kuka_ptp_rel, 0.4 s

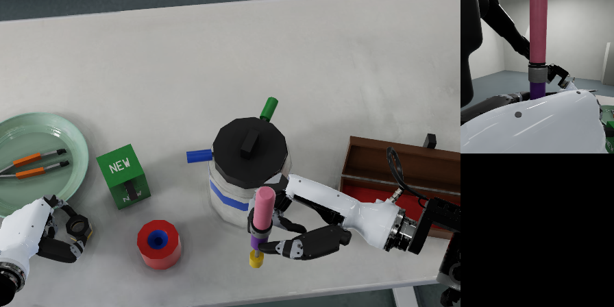R joints 34 -33 28 97 -60 2 10, 313 15 230, -37 92 8, 93 37 2, 16, tips -26 120 184, -32 163 205, -38 125 157, -59 130 148, -79 136 140. L joints -16 35 -40 -77 86 14 14, 426 276 25, 25 -65 -72, 94 35 0, 34, tips 10 112 196, 11 180 203, 23 127 151, 45 133 145, 66 138 140. Camera 82 64 888, 47 -4 -88, -8 -100 0

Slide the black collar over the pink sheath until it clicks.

R: GRIP(0.3)
L: PTP_REL {A1 -0.01, A2 1.01, A3 -0.30, A4 -1.86, A5 -0.33, A6 -0.37, A7 1.14}
L: GRIP(10.3)
